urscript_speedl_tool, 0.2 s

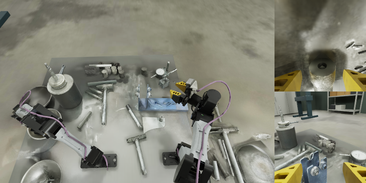R 186 634 456, -77 1 64, 64 1 77, 50. L -577 932 360, 3 100 -1, 13 1 99, 50. Camera 958, -1 82 57, 100 1 0

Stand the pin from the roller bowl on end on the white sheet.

speedl(in_tool([0.000, 0.000, 0.000, 0.00, 0.00, 0.00]), a=5) # right
rq_move(119) # right
speedl(in_tool([-0.001, -0.002, 0.000, 0.00, 0.00, 0.00]), a=5) # left
rq_move(118) # left
